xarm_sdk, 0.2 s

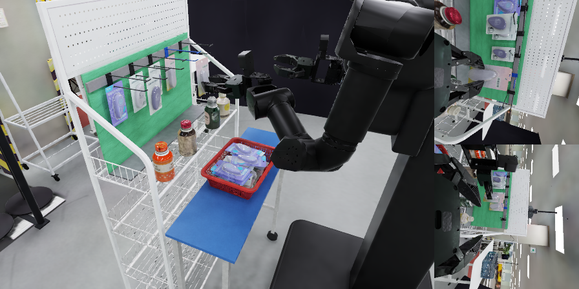R 340 -233 278, 99 15 7, 14 -99 9, 89. L 534 -63 226, 98 -18 -9, -17 -98 14, 33. Camera 50 872 618, 36 -76 -54, -91 -42 0
right.set_servo_cartesian([340.3, -233.0, 277.7, 52.6, -83.8, 135.7])
right.set_gripper_position(850)
left.set_servo_cartesian([533.9, -62.7, 226.5, 122.5, -80.3, 47.4])
left.set_gripper_position(312)

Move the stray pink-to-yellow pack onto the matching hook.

left.set_servo_cartesian([540.7, -70.6, 227.6, 122.5, -80.6, 47.2])
left.set_gripper_position(176)
